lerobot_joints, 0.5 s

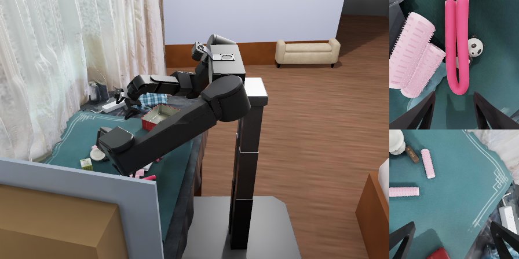R joints -22 36 27 -111 -23 3 81, 559 -235 151, 59 -1 -81, 48 -80 36, 99. L joints 69 -24 -96 78 51 -81 -65, 486 142 65, -16 19 -97, -63 73 25, 50. Torso joints 80. Base. Camera 233 1224 1035, -1 -83 -56, -100 1 0
{"right_j1.pos": -21.8, "right_j2.pos": 35.6, "right_j3.pos": 26.6, "right_j4.pos": -111.4, "right_j5.pos": -22.8, "right_j6.pos": 3.1, "right_j7.pos": 81.4, "right_grip.pos": 99, "left_j1.pos": 69.5, "left_j2.pos": -23.9, "left_j3.pos": -96.3, "left_j4.pos": 77.6, "left_j5.pos": 50.8, "left_j6.pos": -81.3, "left_j7.pos": -64.7, "left_grip.pos": 50, "t1.pos": 80.0, "forward.pos": 0.0, "left.pos": 0.0, "turn_left.pos": 0.0}

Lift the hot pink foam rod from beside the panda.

{"right_j1.pos": -21.8, "right_j2.pos": 35.6, "right_j3.pos": 26.6, "right_j4.pos": -111.4, "right_j5.pos": -22.8, "right_j6.pos": 3.1, "right_j7.pos": 81.4, "right_grip.pos": 99, "left_j1.pos": 67.1, "left_j2.pos": -23.8, "left_j3.pos": -95.2, "left_j4.pos": 76.6, "left_j5.pos": 43.8, "left_j6.pos": -81.3, "left_j7.pos": -59.4, "left_grip.pos": 51, "t1.pos": 80.0, "forward.pos": 0.0, "left.pos": 0.0, "turn_left.pos": 0.0}
